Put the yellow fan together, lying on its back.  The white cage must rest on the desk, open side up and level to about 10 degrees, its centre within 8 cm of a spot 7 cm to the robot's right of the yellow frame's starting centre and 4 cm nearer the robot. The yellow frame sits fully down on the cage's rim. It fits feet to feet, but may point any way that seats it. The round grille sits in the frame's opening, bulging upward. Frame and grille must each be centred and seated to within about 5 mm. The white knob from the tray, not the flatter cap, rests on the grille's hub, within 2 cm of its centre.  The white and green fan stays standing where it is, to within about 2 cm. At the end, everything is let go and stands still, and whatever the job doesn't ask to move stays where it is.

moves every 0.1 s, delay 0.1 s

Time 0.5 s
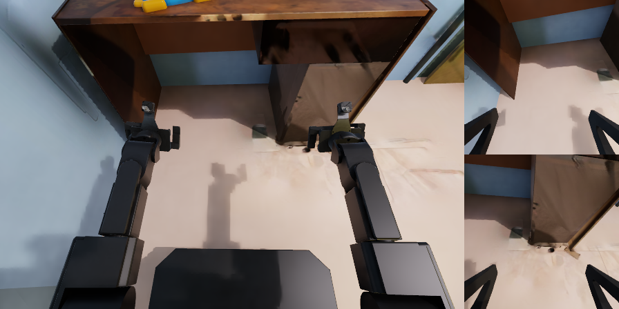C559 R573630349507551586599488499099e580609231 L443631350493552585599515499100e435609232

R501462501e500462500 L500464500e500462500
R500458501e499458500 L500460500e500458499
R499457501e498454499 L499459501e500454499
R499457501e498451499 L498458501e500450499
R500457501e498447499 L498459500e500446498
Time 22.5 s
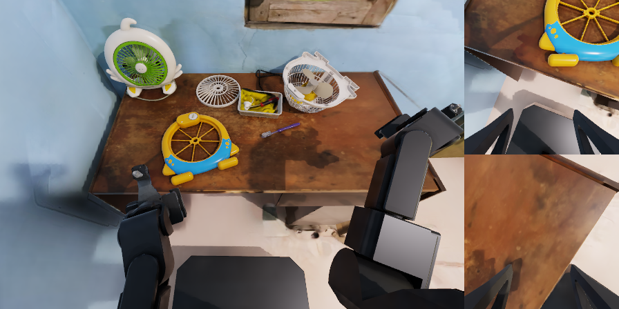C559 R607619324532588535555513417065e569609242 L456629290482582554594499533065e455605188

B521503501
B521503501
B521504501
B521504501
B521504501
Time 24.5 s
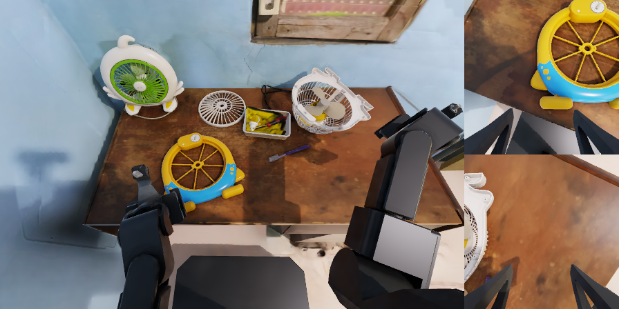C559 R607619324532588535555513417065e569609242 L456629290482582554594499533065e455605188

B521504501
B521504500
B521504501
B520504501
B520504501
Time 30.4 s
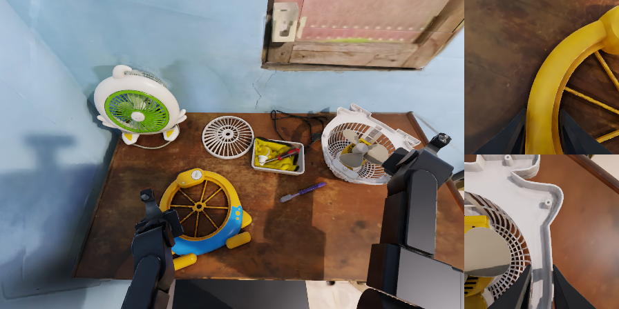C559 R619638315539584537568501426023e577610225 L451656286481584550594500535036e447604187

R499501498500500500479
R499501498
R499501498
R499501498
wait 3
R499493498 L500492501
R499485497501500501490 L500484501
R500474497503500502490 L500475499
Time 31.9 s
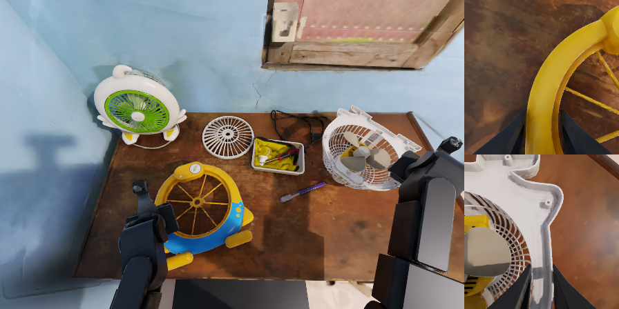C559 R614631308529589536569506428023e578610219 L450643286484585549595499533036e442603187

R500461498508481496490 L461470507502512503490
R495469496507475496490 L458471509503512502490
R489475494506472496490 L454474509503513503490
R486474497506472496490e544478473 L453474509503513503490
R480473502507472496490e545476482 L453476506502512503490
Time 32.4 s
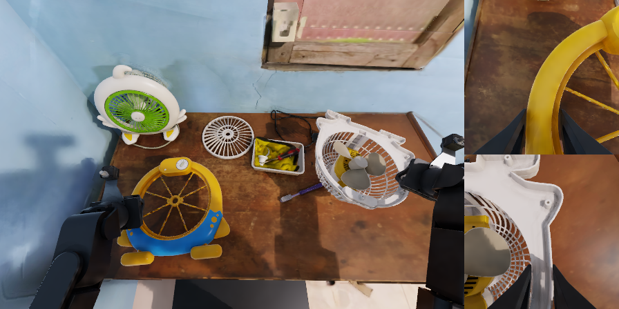C559 R608625303509588547591512461023e589605207 L435633290498585553600497508036e417595190

R474475505507469496490 L455477505501512503490
R464479507506469498490 L455480506500512503490
R460481509505470498490 L455482506500512503490
R459481514506470499490e537480519 L453484505500511504490
R458482518506469499490e538479529 L454485504499511503490
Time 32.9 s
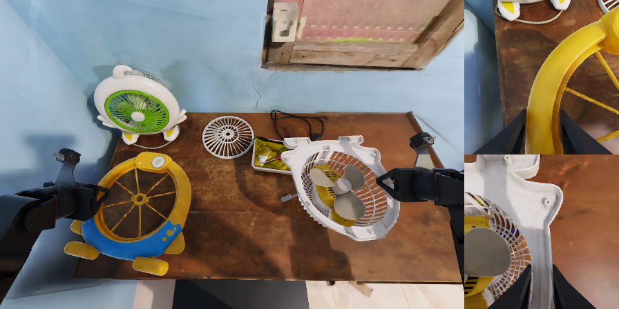C559 R588622302479586547597514518023e606596204 L417621294513584553598498479036e393577193

R457484519505468497490 L465489503499507502490
R454486522505470500490 L473494502500502503490
R448487521504471501490 L489498499
R446489518504471500490e512491556 L494500497
R444489516504470501490e510490559 L495498499
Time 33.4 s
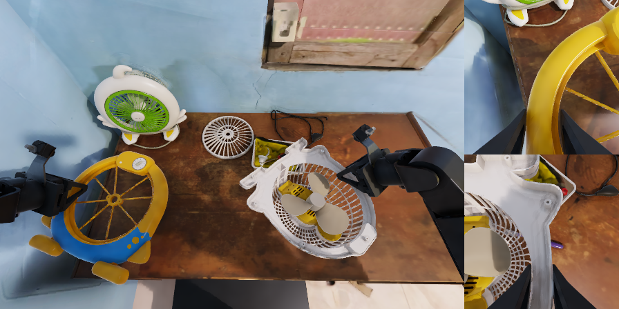C559 R562621306457585531573513567023e614592221 L408618296516584552596500471036e384567195

R444490513503469499490 L495498499
R440493513503471500490 L495498499
R433493513503471503490 L495498499
R429496509502471503490e476495568 L497499500
R431499510502473502490e472490569
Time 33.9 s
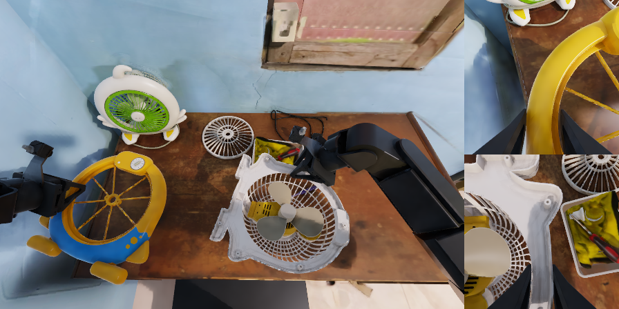C559 R535622306448585507532512594023e609592245 L407618295515584552596500471036e384567195

R433504510502474500490
R428508511502477502490
R429511511501478502490
R437511512500480501490e445487552
R454508515501486500490e456484542
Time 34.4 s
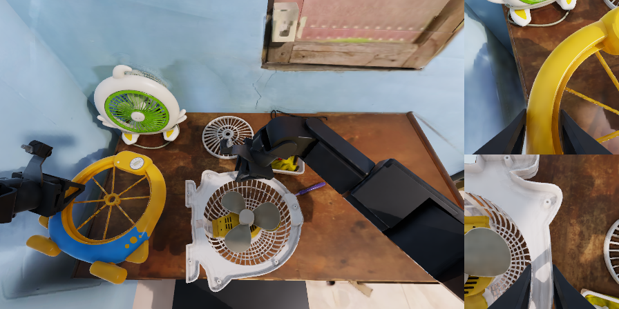C559 R497630306449584481482512598023e587591272 L407618296515584552596500472036e384567194

R466504514502490499490
R484499511501495500490
R493492510
R499488512
R500488513503501502490
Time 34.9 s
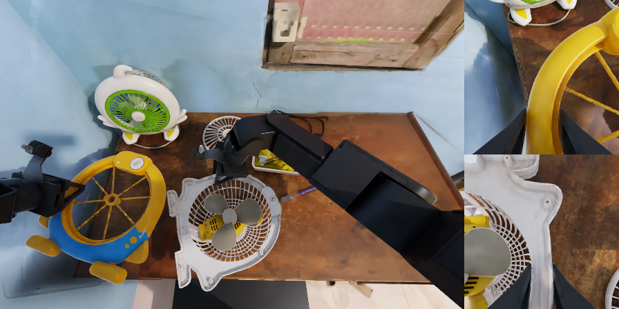C559 R489635306453585475474514595023e575588281 L407618296515584552596500472036e384567195

R500488512503501502490
R500488512503501502490
R500489510
R499492506
R499495502
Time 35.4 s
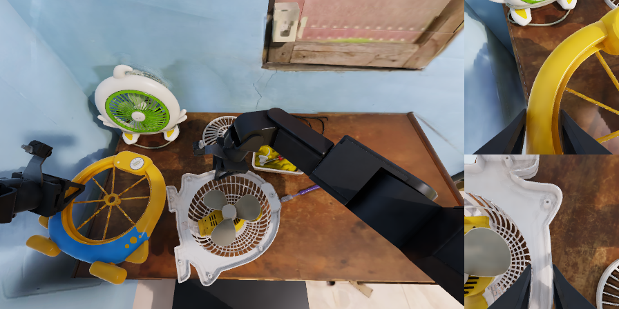C559 R488633309451584477474511596023e575587282 L407618296515584552596500472036e384567195

R499496501
R500497501
hold
hold
hold
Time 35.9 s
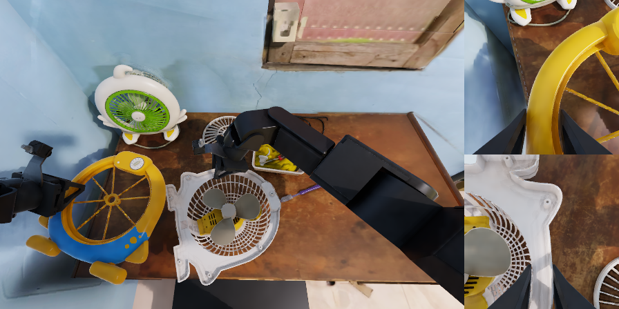C559 R488632309451584477474511596023e575588282 L407618296515584552596500472036e384567195

hold
R499505499502499501490
R498512499505499503490
R500516497504500501490
R499514492500500502490
R500513492
R501510495
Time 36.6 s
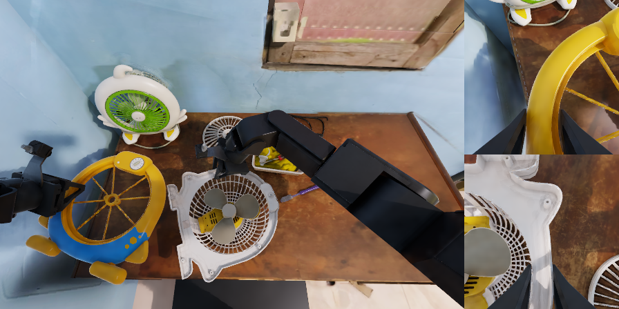C559 R488636310448584483473503596023e576589280 L407618296515584552596500472036e384567195

R500508497
R501507497
R501507497
R501507496
R501507496
R501507496
R501506497
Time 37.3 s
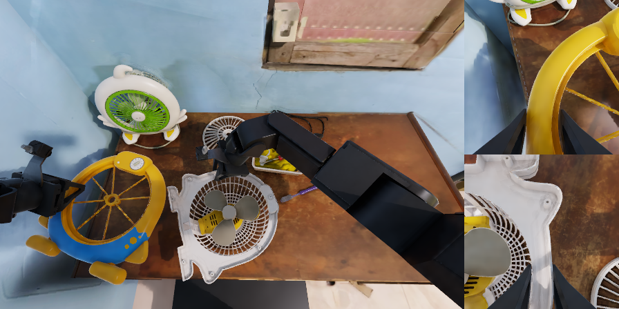C559 R488637310448584483473503596023e576589280 L407618296515584552596500472036e384567195

R500503498
R499501498
R498500499
hold
hold
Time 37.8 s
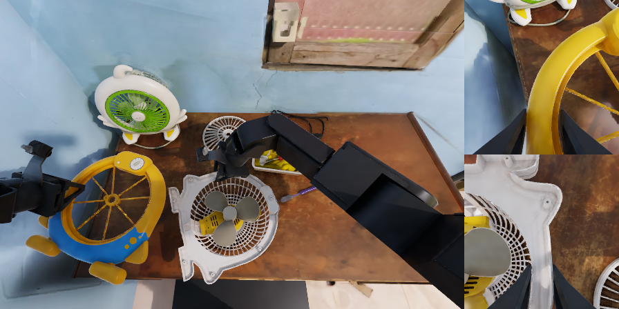C559 R488638309448584482473504596023e575589279 L407618296515584552596500472036e384567195

hold
hold
R500500500500500500533
R500500500500500500533
R501500500500500499528
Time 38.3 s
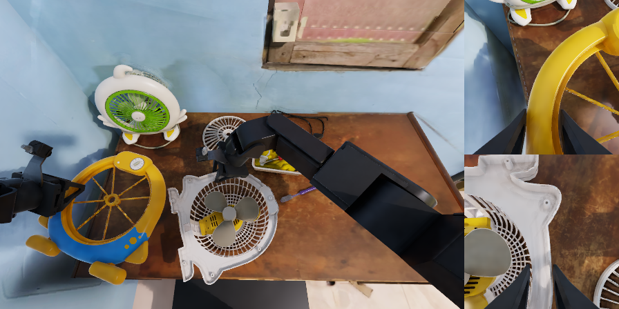C559 R488637309448583482473504596036e575589279 L407618296515584552596500472036e384567195

R503502500500500499509
R502502499
R504502500
R503502500
R501491499
R501480500
R503469499502500501500 L501499500
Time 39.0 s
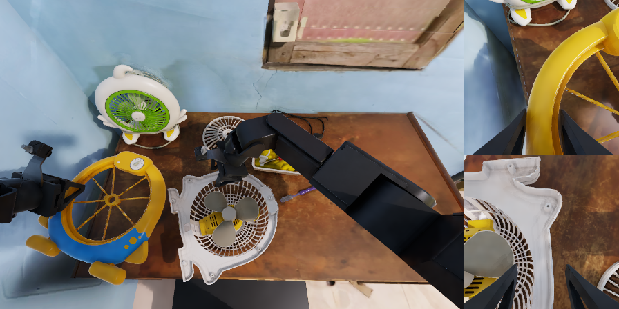C559 R487634308448583480472506596053e577590278 L407618296515584552596500472036e384567195

R510466500502501501500 L502499500500501500490
R530467498503509505505 L516501507500510500490
R546471498504518508505 L529503514500518500490
R561478489503520509507 L535505519500521500490
R560481483502519510505 L535506518500521500490
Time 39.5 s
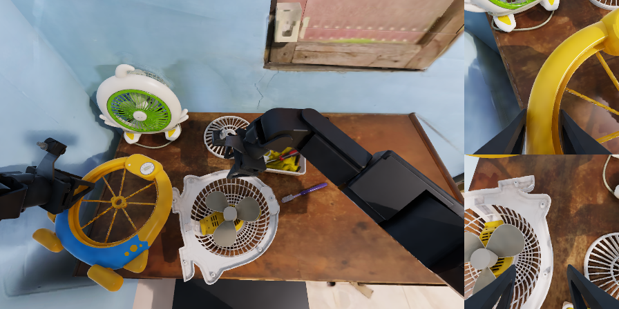C559 R500622308440580493490502599058e590590270 L414618298524584549590500456036e382567200

R558476487503520510507 L536507516499521501490
R559475488503520510505 L537507515499521501490
R555478487503518509506 L524504511500513501490
R553481489503518507500 L509504505500505501490
R541484491502514506505 L503504500
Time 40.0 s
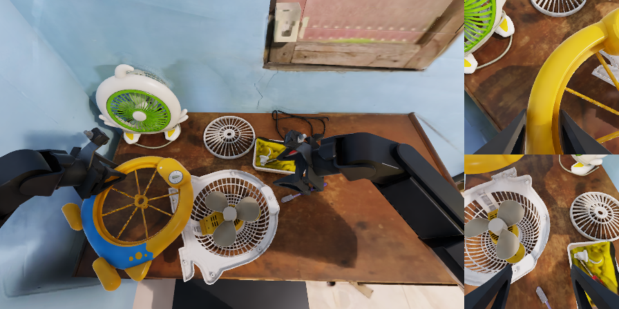C559 R529614303430569519526500597066e615589241 L430620305538583540572500431036e381569216

R532487492502510504500 L502504499
R516491496502505502500 L502503499
R506495497 L502503499
R499496499 L502503499
R499497499 L502502500
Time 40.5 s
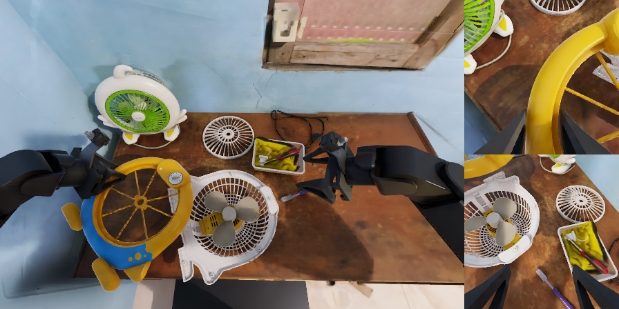C559 R540610301430565528537500593069e622585228 L430620305538584539572500430036e381569216

R500497499
hold
hold
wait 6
L525501502500505500490
L549502505500511499490
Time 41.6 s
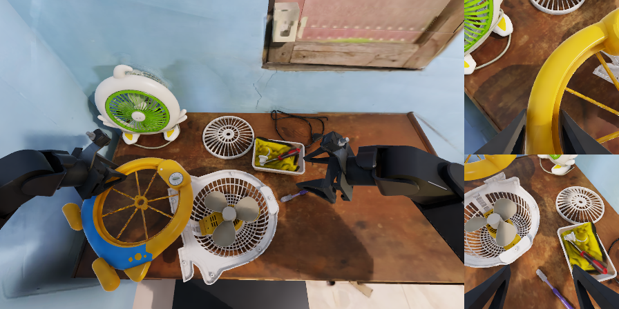C559 R540610301430565529537500593069e622585228 L430621305537585538571501430036e382570218

L570500507501515496490
L571498506502516496490
L570496505502516496490
L568497504502515497490
L568497503502515497490
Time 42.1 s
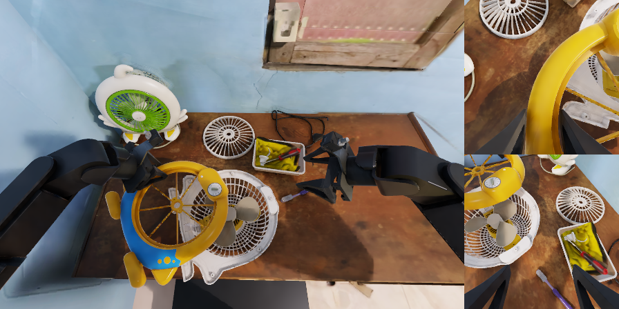C559 R540610301430565529537500593069e622585228 L462623308546584527550500414036e393583233

L566499502501515497490
L555501502500511497490
L545504502500506498490
L531509499
L527509497
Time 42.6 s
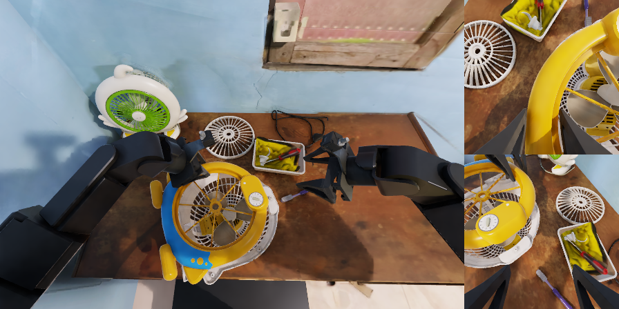C559 R540610301430565529537500593069e622585228 L485624309552583520535501406036e405592244

L518509498
L514509498
L508509498
L506510497
L504506497
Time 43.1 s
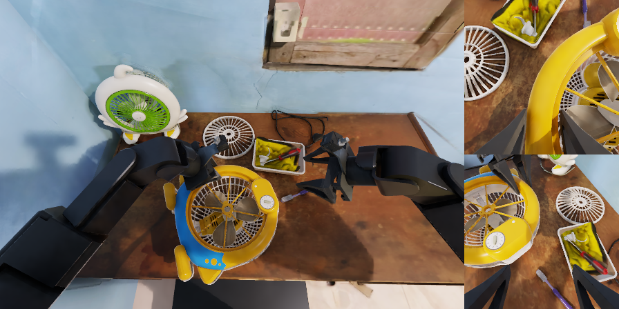C559 R540610301429565529537500593069e622585228 L490628309552583521535502406036e410595246

L504503497
L505501497
L505501497
L505500497
L505500497
L504500497
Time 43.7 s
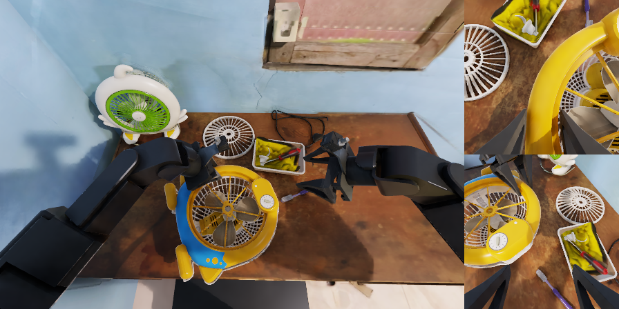C559 R540610301429565529537500593069e622585228 L491629310552583521535501406036e410595246

L502501497
L501501498
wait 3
L500500499
L499499499
L499502499
L499504499
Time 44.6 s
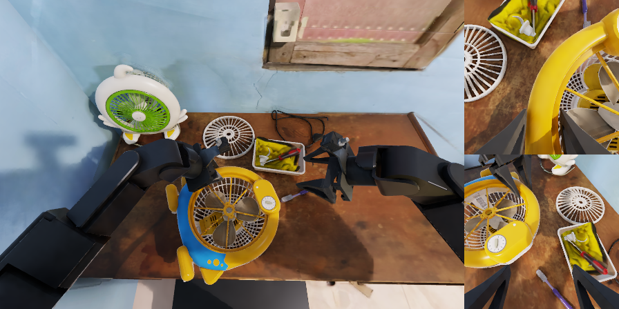C559 R540610301429565529537500593069e622585228 L491629309553583520535501406036e411596245

L499504499
L498503499
hold
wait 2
L499499501500500501520
L499497501500500501520
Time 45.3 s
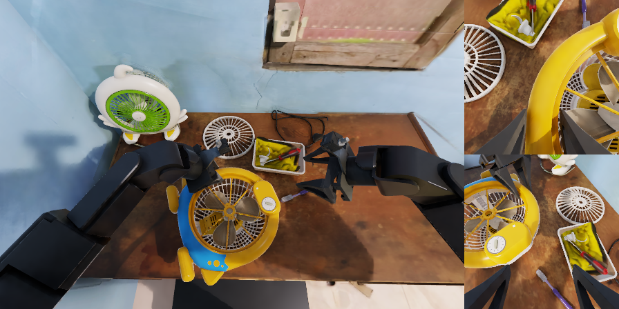C559 R540610301429565529537500593069e622585228 L491630308553583520535500406036e411596245

L500486499500500500518
L501474498
L507473485502501499489
L511480472503501499489
L514489459502501499480
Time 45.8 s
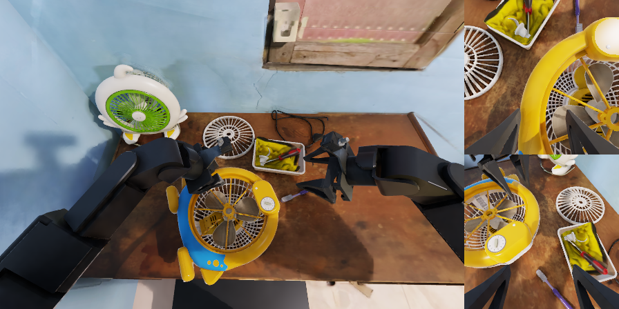C559 R540610301429565529537500593069e622585228 L493624303552583519535500406042e411596242

L515493454501501499487
L517494458501501498483
L516497462501501498491
L509507477500501499495e499500486
L505514489e497498494
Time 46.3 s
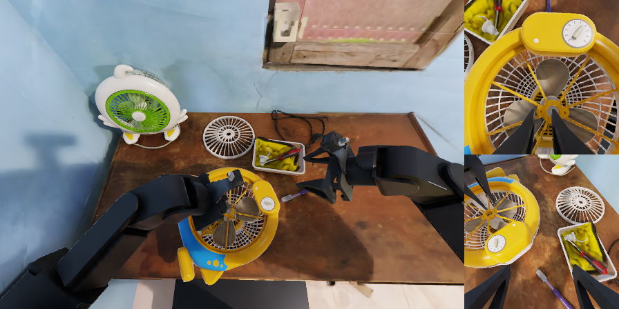C559 R540610301429565529537500593069e622585228 L499626284553583519535499406018e412600230

L498514499
L494513501
L494511501
L495511500
L494509499
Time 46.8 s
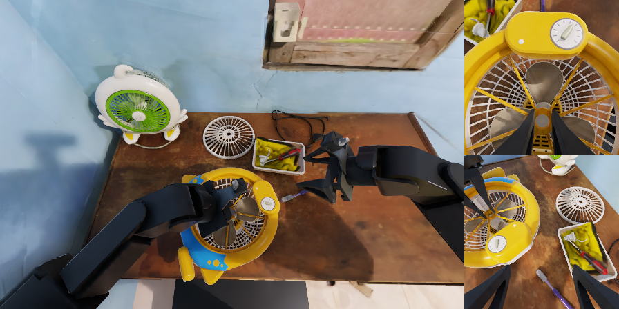C559 R540610301429565529537500593069e622585228 L501629285554582520535500406018e413600228

L493508499
L493506499
L494504500
L495503499
L495503499
L496503500
L496503500
L496503500
L496503500
L496502500
L496503499
L496502500
L496502500
L496502499
L496502500
R497503507503498500500 L496491500500500501522
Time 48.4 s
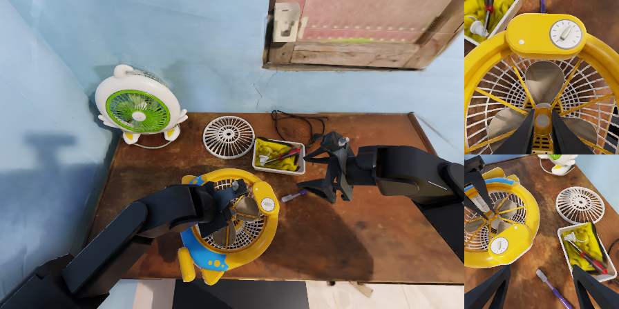C559 R540610301429565529537500593069e622586229 L501630284554582520535500406018e412600228

R494505515506497500500 L496480500500500501522
R492510525509496499500 L499469507501500499540
R489514531511495499500 L504459517504501498533
R488517532510495499495 L506462539509504501520
R489517531510495499495 L506471554511507504505
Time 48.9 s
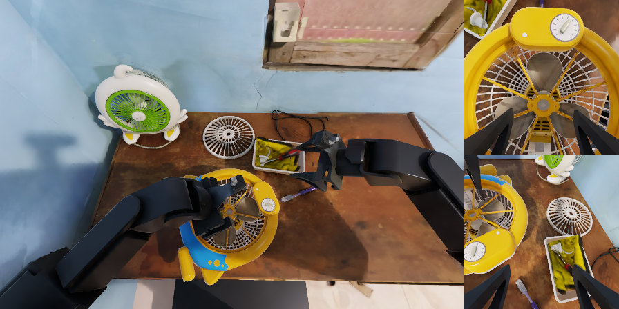C559 R536613311428560535529480594068e617588235 L497623288547587518532503405069e412597236

R488516531510495499493 L507483562511508506500e506485567
R488516531510495499500 L509494563509507507500e508482566
R487516531510494499500 L507499562508508509500
R488516530510494499500 L505499564508507509500
R488517530510495499495 L510498563508507508500
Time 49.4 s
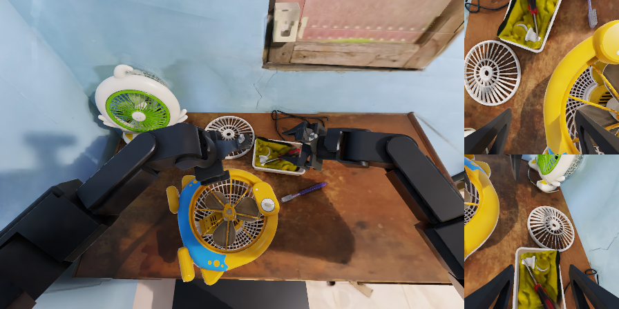C559 R532618325425553539519460590062e611591245 L495622315535590526519521404069e413590261

R488518529510495499495 L512497563508508508500
R487518529510494498495 L512505552506507506500
R487518529510494498500 L512512543505506505500
R488518530510494498500 L513524523502504502500
R488520529509495497500 L515532511
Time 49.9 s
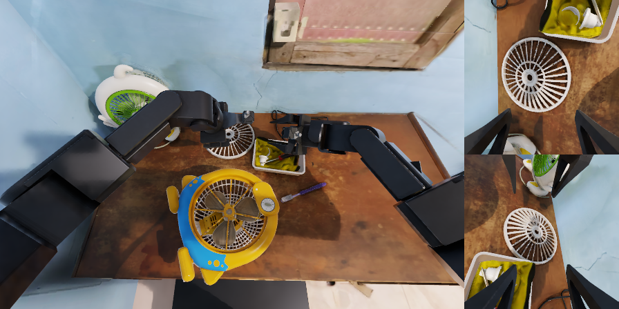C559 R526623341421544542507438578055e606589259 L494629342523591535503535407069e421582279

R489520528509495497495 L516533503499502497500
R490519525508495498495 L516535498498501497500
R493517520505497498500 L517529495499501497500
R495515516504498498500 L518522495499502497500
R497511509502499498500 L519507497499502497500
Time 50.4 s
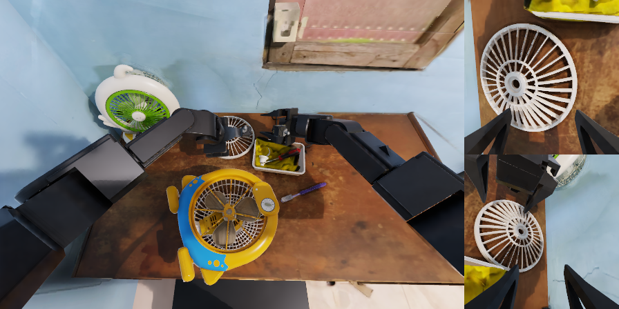C559 R522628351418538543501427568050e601587268 L493645343522591535503535406069e424583280

R498508504 L519497500500501497500
R498505501 L521492500501502496500
R498504501 L521491500501502496500
R498504501 L521491500501502496500
R498504501 L521491500501502496500
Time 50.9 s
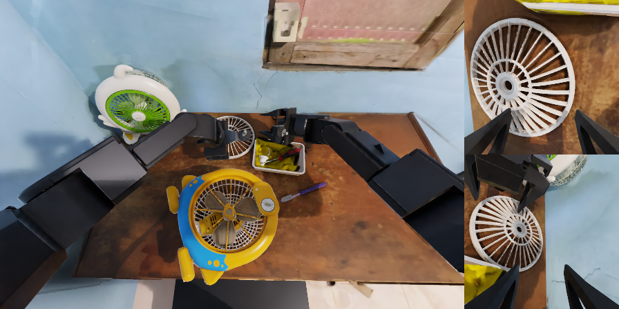C559 R522630353418539543500426568050e599586270 L494647343522592534503534406069e425584280

R498502501 L517492500501502496500
L509494501
L502497501
L501498501
L501498500
L501498500
L501498500
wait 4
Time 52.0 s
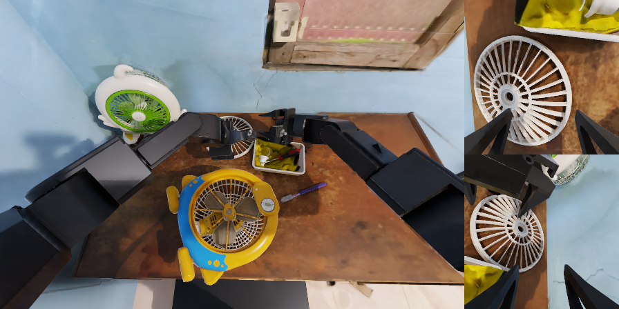C559 R521631353418539542500426568050e599586271 L497646343525591534503534406069e427584280

L500506501
L501510502
L499512501
L500513499
L500513500
L500513500
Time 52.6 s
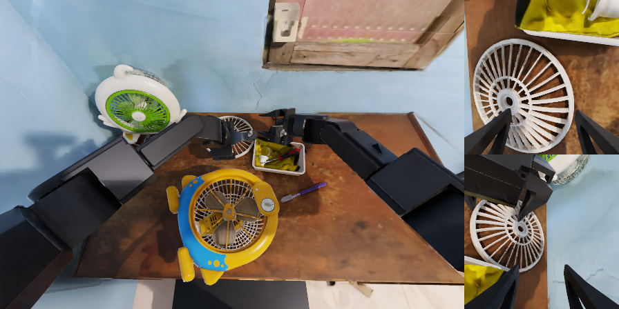C559 R521631353418539542500426568050e599586271 L498648344527590535503535406069e428585280

L500512499
L499511500
L499511500
L499509500
L499506500
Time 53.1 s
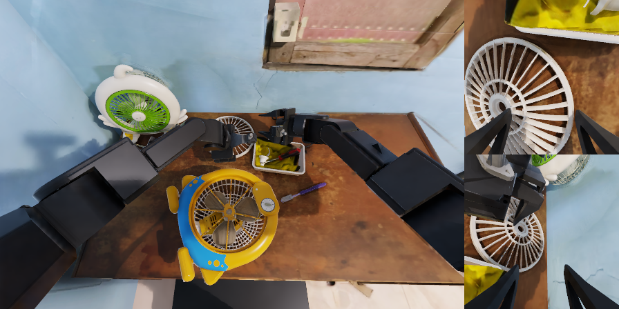C559 R521631353418539542500426568050e599586271 L499652344527590534503535406069e430585281

L499504500
L500503500
L500503500
hold
hold
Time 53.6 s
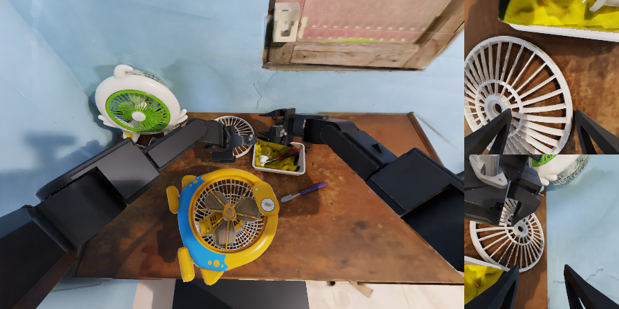C559 R521631353418539542500426568050e599586271 L499653343526590534503534406069e430585281

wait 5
L498499502
L497499505
L496499508
L497500510
L499501510
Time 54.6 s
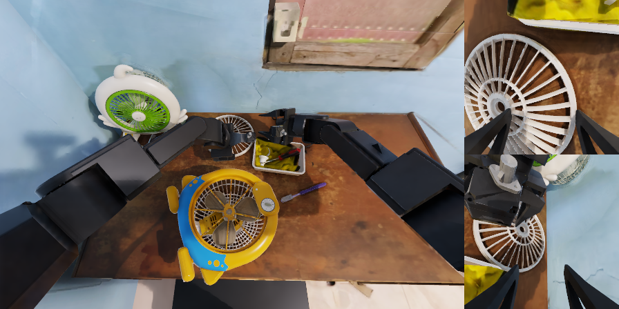C559 R521631353418539542500426568050e599586271 L498653346526590534503535406069e431584283

L499501510
L499501509
L498501508
L499501506
L499501506
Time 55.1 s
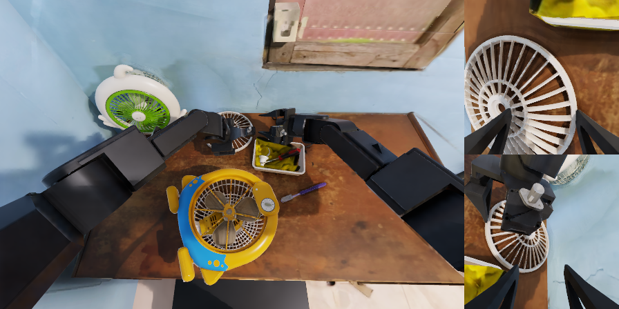C559 R521631353418539542500426568050e599586271 L498653351526590535503535406070e433582286

L498501506
L497501506
L497502503
L498502501
L498502500
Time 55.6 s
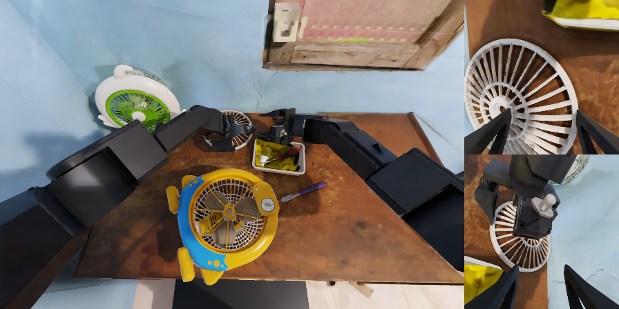C559 R521631353418539542500426568050e599586271 L498653353526590534503534406070e435580288

L498502500
L497502500
L497502500
L497502500
L497502500
L497502500
L498502500
L497502500
L497502500
L497502500
L495502503
L493502507
L490502509
L487502512500498502500
L486500511501497502500
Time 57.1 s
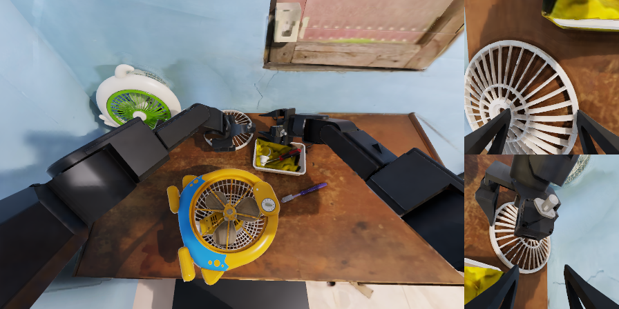C559 R521631353418539542500426568050e599586271 L499653354529590532501533406071e436579289

L485499510501496503500
L483494510502496502500
L482491509502496502500
L484485509502496501500
L485479510502497500500
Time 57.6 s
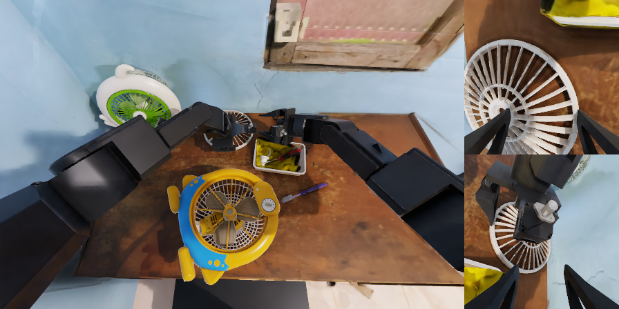C559 R521631353418539542500426568050e599586271 L499653354525592531500532405072e436579290

L486471512502497499500
L490467511501498498500
L495465510
L493464511
L491463515
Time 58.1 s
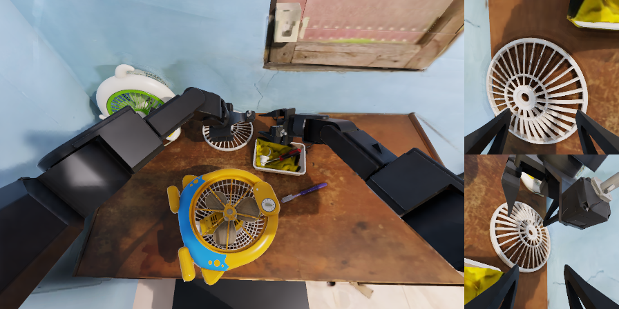C559 R521631353418539542500426568050e599586271 L497642357524592532502532405071e433576291

L490463518
L491467519
L491470520
L491482512
L493492506
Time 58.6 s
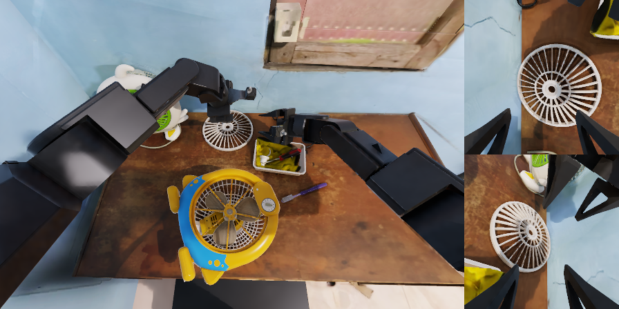C559 R521631353418539542500426568050e599586271 L496626365525591534501535406071e432570295

L494500500
L494501499
L494501499
L495500499
L494500500
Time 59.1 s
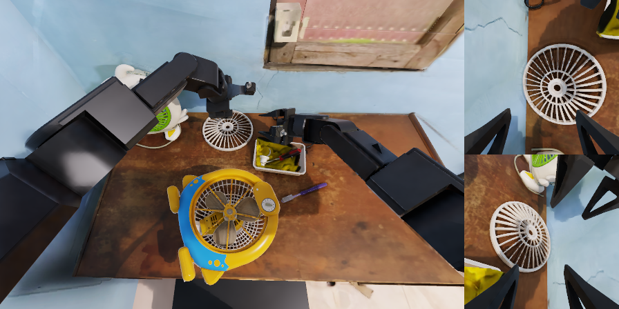C559 R521631353418539542500426568050e599586271 L496625366525591534502535406071e432569296

L494501499
L494502499
L496502499
hold
hold
